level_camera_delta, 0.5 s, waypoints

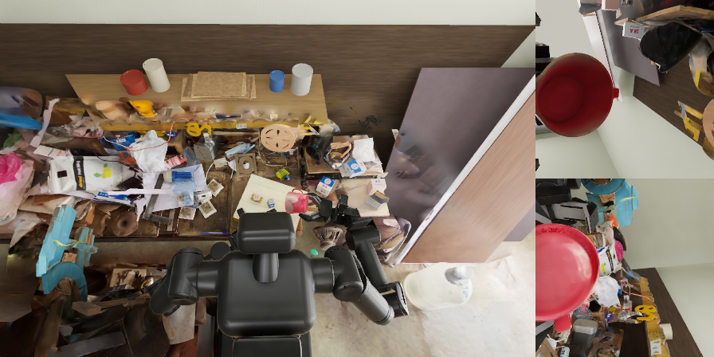R 160 1080 479, -96 -4 26, 26 6 96, 82. L 79 1105 449, 82 -27 51, -29 -96 -4, 106. Camera 1321, 1 87 49, 100 -2 0

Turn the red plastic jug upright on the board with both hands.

R500500500500500500488 L509503497489493487501
